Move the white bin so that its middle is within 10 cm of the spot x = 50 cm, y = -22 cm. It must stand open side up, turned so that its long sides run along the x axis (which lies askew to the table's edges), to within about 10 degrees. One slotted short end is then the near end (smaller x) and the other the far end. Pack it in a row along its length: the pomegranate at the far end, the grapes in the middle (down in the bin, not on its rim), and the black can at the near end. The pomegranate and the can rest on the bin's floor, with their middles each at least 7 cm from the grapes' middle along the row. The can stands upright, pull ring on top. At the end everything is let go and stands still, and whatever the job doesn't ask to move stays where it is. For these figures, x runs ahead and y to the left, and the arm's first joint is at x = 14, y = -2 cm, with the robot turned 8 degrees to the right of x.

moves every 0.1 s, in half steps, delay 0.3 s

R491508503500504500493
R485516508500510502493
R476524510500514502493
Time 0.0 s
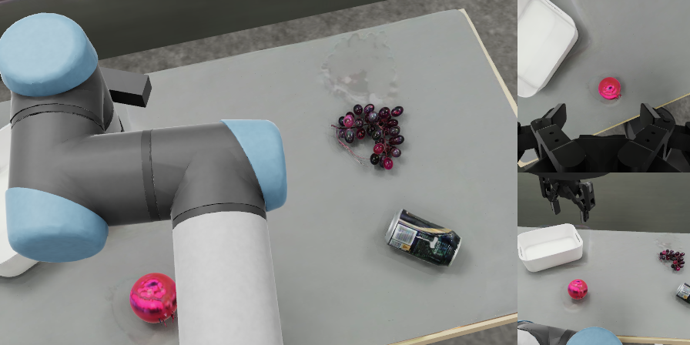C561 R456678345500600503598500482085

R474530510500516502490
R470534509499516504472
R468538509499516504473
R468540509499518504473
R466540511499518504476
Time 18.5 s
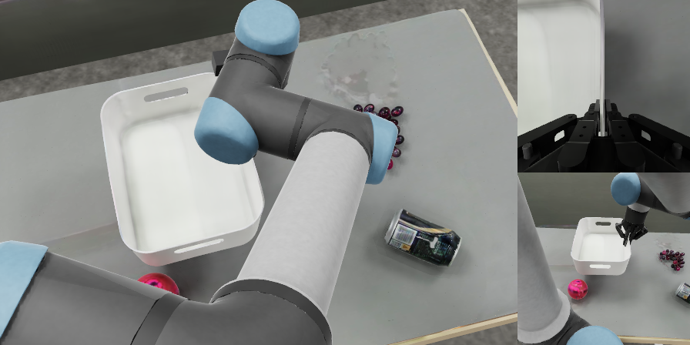C561 R494723386490599497596511527004

R546516517500482500496
R546516517500482500496
R546516517500482500496
R542522517500482500496
R540526516500482500496
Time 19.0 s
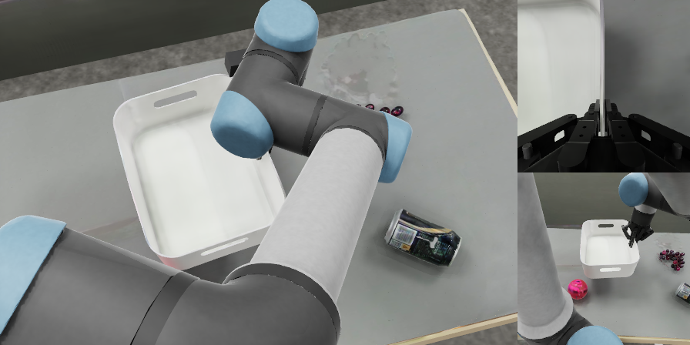C561 R500725388490599496593511536004

R538530516500480500496
R536534516500480500496
R536536514500480500496
R536536514500480500496
R529528511500486500496
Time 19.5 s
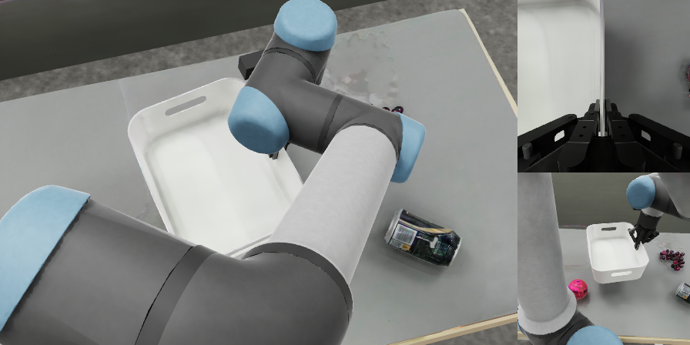C561 R506728390490599495589511545004

R523528510500486500496
R519530509500488500496
R517532509498488500496
R515534506498488500496
R513534506498488500496
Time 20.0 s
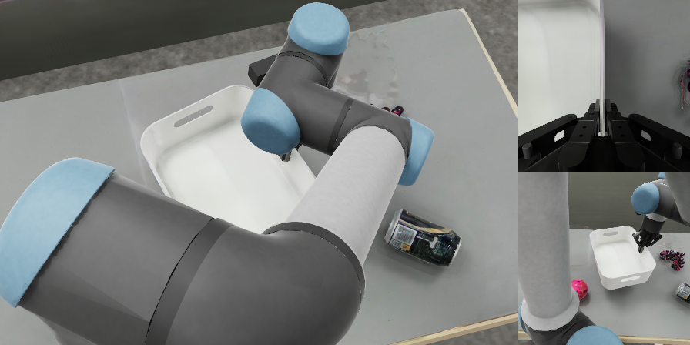C561 R510732391490599494585511552004

R511532506500488500496
R510530504500490500496
R508528503500490500496
R506528501500492500496
R504526501498494500496
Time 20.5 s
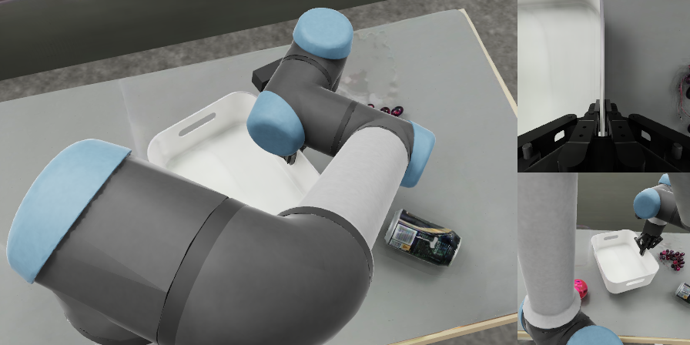C561 R512737392491599494581511557004

R502524498
R500522498498496500496
R500522498
R500520498498496500496
R500520498
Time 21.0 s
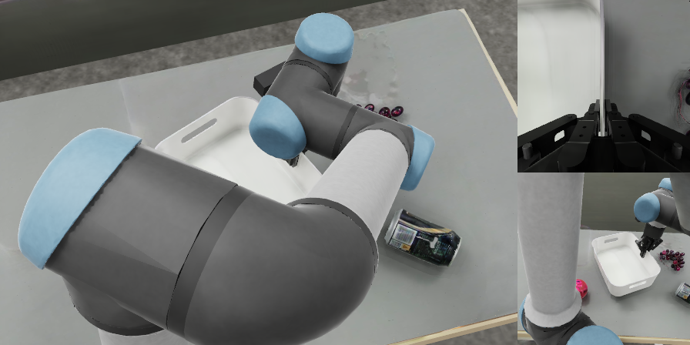C561 R513740393491599494579511560004

R498518498
R498516498498496500496
R498514498
R498514498
R498514498
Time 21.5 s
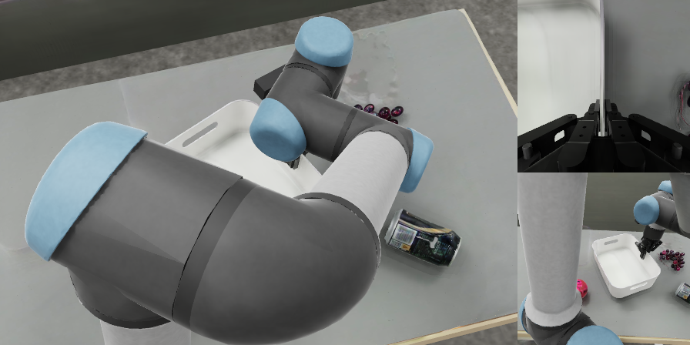C561 R514742393492599493579511561004

R496514497
R496514497
R496516497
R496516497
R496516497500498502496
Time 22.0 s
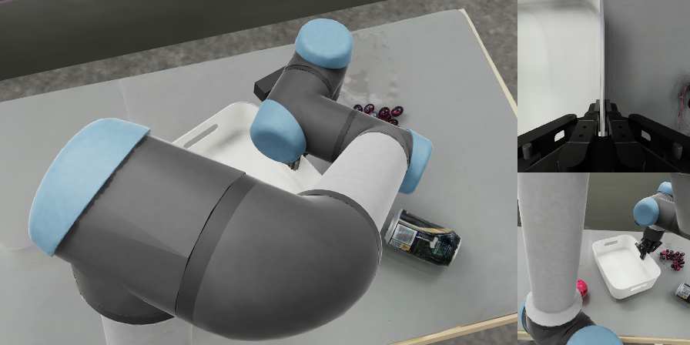C561 R514743393492599493578511562004

R496514497
R496514497
R496512497
R498510498
R498508498
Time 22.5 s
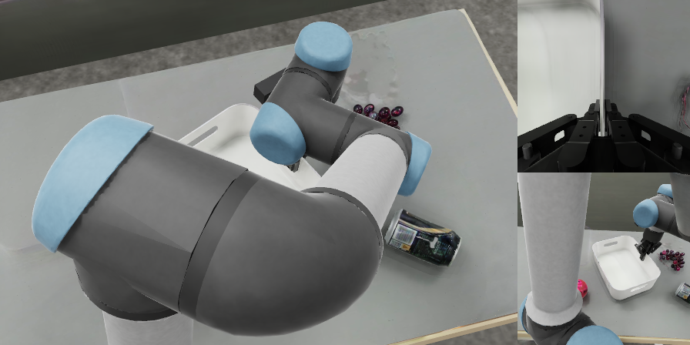C561 R514744393492599493578511562004

R498506498
R498506498
R498504498
hold
hold
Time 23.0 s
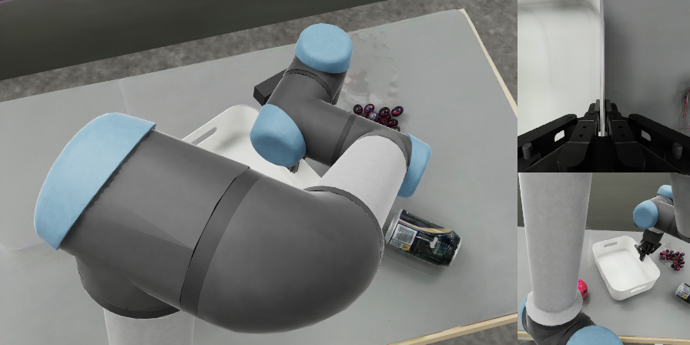C561 R514745392491599493577511562004

hold
hold
R500498500500500500539
R500498500500500500539
R500498500500500500539
R500500500500500500539
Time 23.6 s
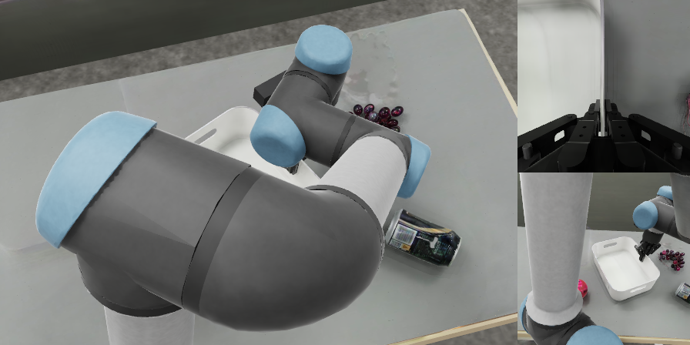C561 R513745392491599493577511562004

R500498500500500500526
R500498502500500500511
R500498502
R500498502
R502498502
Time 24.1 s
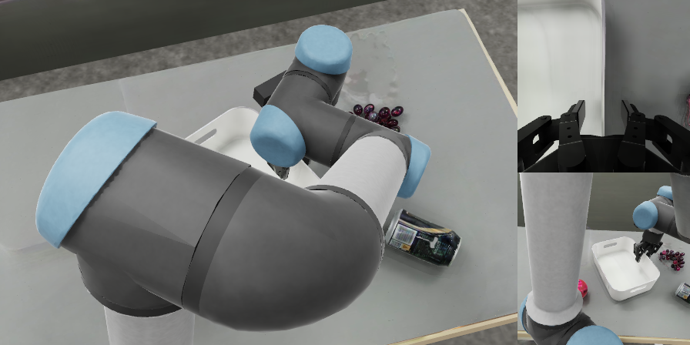C561 R513745392491599493577512562042

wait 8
R504476503500496498500
R507452505500492498500
R527424520503482496536
R543404533505472497536
R549416538505470497540
R551434536505472497540
R545454534505476497529
R544468531505480497514
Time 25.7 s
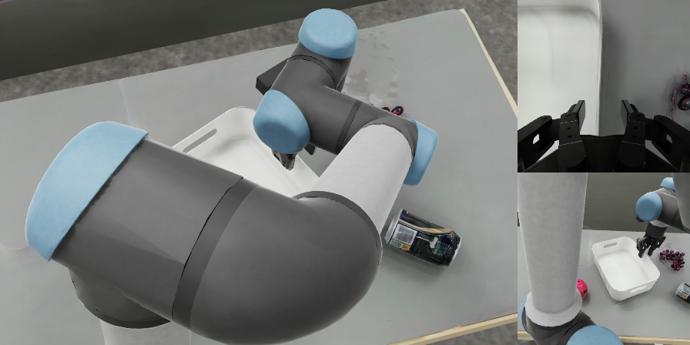C561 R517736395493600493572510568056

R540476529502482498500
R540480529502482498500
R538484528502484498500
R533488523502486498500
R535492524502486498500
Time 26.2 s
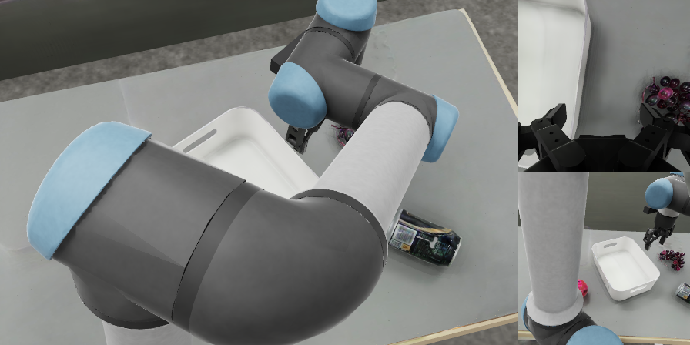C561 R523730400495600495564507577085

R535494524500486498500
R536496526500486498500
R538498526500484498500
R540498529502484498500
R540500529502484498500
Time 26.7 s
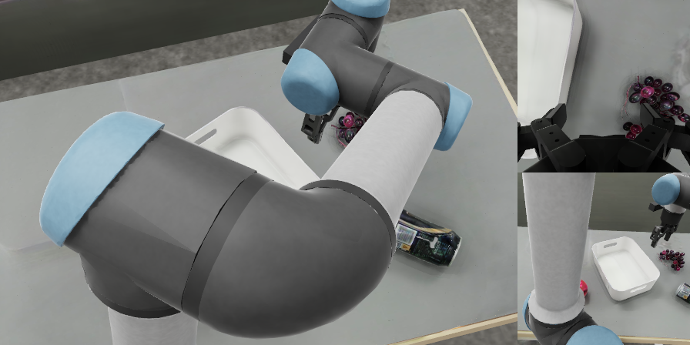C561 R528728404496600496558505581085

R542500529502484498500
R538500526502486498500
R540502529502484498500
R540502529502484498500
R540504529500484498500
